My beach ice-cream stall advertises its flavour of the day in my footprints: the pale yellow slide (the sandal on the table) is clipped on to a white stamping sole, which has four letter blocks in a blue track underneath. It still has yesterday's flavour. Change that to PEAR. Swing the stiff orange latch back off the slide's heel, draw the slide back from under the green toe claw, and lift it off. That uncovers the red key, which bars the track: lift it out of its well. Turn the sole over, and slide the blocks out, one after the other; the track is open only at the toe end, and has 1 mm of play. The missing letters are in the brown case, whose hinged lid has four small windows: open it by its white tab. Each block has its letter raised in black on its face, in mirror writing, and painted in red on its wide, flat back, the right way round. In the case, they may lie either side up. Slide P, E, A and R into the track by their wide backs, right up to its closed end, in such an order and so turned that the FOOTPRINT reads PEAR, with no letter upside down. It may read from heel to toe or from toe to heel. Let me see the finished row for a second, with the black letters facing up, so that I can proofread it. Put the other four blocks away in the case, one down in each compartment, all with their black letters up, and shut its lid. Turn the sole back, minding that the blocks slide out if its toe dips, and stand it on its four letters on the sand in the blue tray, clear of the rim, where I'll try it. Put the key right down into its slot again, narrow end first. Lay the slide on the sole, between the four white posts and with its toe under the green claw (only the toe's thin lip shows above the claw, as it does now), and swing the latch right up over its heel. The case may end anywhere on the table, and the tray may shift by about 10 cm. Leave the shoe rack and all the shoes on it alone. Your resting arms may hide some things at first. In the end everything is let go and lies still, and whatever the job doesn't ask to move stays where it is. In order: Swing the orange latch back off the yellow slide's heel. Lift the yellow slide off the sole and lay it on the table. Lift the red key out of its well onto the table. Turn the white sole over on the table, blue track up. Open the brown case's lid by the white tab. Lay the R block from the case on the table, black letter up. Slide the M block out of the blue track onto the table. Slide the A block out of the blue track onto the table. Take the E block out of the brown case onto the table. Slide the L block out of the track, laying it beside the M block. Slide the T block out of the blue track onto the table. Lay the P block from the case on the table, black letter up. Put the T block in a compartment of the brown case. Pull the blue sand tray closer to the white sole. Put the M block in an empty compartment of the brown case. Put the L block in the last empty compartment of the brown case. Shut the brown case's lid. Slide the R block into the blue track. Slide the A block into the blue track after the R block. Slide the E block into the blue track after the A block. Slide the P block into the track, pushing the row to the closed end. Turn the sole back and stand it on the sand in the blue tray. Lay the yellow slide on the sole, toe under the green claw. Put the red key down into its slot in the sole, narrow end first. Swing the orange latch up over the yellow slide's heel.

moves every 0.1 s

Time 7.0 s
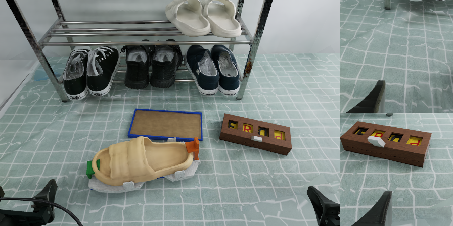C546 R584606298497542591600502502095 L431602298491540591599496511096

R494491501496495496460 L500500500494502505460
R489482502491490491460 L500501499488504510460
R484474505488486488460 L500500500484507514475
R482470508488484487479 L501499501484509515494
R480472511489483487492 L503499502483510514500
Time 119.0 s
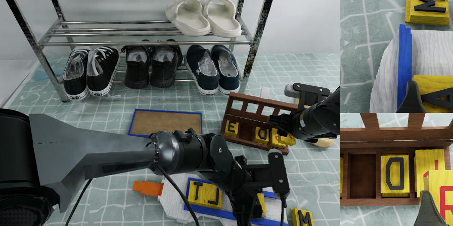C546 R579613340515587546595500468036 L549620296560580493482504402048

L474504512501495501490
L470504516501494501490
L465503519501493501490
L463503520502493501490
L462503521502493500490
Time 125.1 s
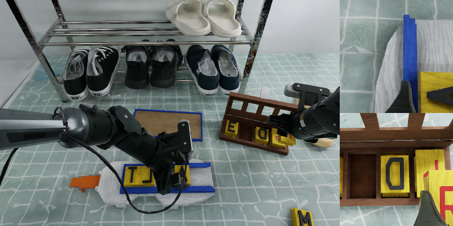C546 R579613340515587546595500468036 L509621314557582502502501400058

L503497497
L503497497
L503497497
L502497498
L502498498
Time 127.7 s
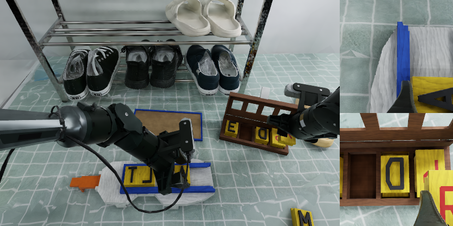C546 R579613340515587546595500468036 L510619313557582500500500400055

L499503501500500499495
L499503501500500500495
L499504501499499500495
L499504500499499500495
L499504500499499500495
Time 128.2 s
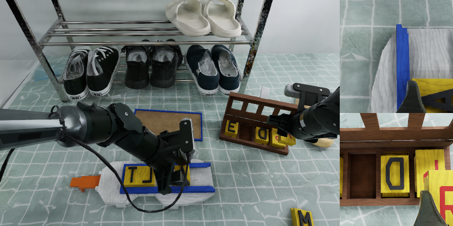C546 R579613340515587546595500468036 L510619313558582500499501400047

L499504500499499500495
L498504501499499500495
L498504501499499500495
L504504501500499500495
L509505502500499501495
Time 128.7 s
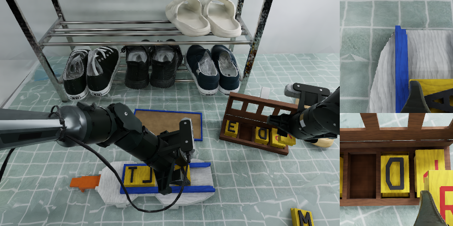C546 R579613340515587546595500468036 L511619313559581500499500400043

L514504502500499501509
L516504501
L515504500
L512503500
L511503500
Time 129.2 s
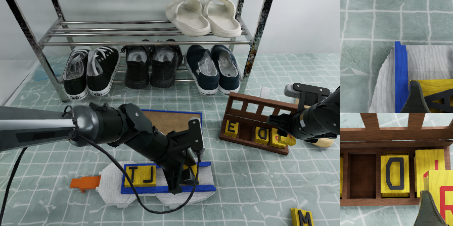C546 R579613340515587546595500468036 L516619313559581500501499400044

L510503500
L511503500
L509503499
L506503499
L503503499
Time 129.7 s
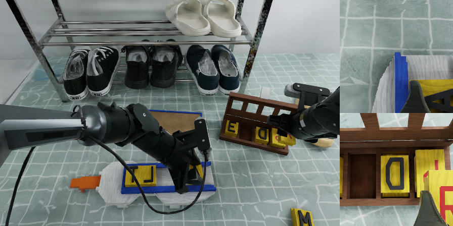C546 R579613340515587546595500468036 L519619314559581500501499400044

L502503499
L502503499
L502502499
L501502499
L500502499
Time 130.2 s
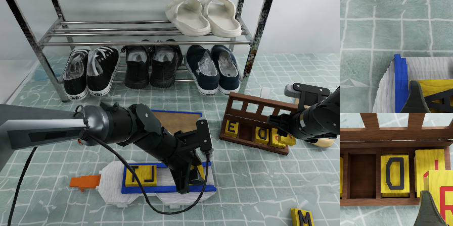C546 R579613340515587546595500468036 L519619314558581500501500400044

L500502499
hold
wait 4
L499501499500501500518
L499501499500501500518
L499501500500500500509
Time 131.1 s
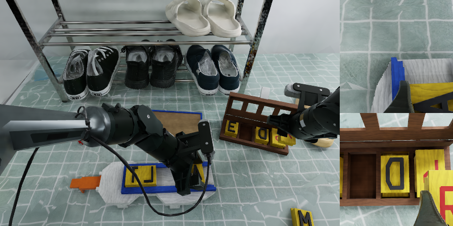C546 R579613340515587546595500468036 L520620313558581500499501400060

L498500501
L499495503
L500493502
L500494501
L500494502
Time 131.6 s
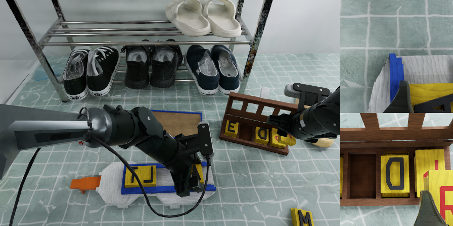C546 R579613340515587546595500468036 L519621313557582499499500400060

L499496503500499499500
L498497504500498499500
L498499504
L498499504500497499500
L499499502
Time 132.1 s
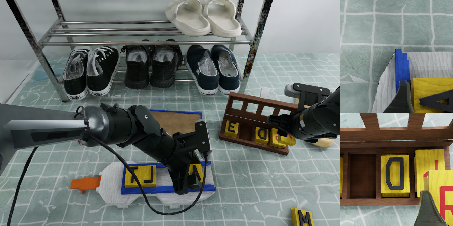C546 R579613340515587546595500468036 L518621314557582500501500400060

hold
L501498501
L501498501
L501498501
L501498500
hold
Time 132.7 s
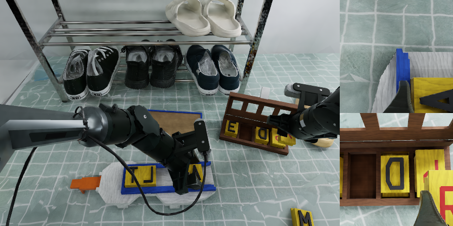C546 R579613340515587546595500468036 L518620314558582501502499400060

hold
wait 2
L500501500500500500495
L500501500500500500495
L500500500500500500495
L500500500500501500495
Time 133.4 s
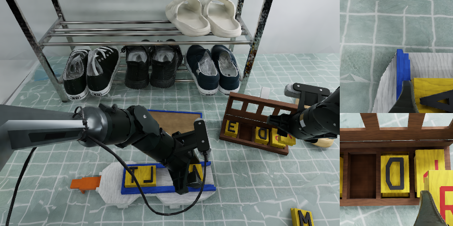C546 R579613340515587546595500468036 L518620314558581501502499400054

L500500500500501500495
L500500500500500500495
L500500501500500501495
L500500501500500501495
L500500500500500500495
